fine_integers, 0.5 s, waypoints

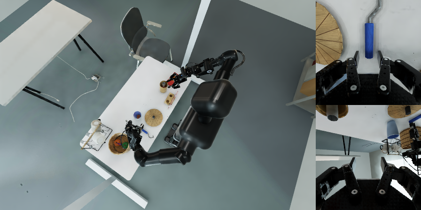R 337 -216 280, 61 61 -51, -66 74 10, 58. L 354 227 40, -2 -25 -97, 4 97 -25, 44. Camera 147 261 1297, 16 -25 -95, -85 -53 0
33712,-21643,28040,-7071,20314,5318,5760,35449,22717,4041,-654,-30988,3996,4386

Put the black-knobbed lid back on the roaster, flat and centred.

33792,-21590,28032,-7066,20320,5306,5760,34487,18584,7041,-4153,-32694,4490,5455
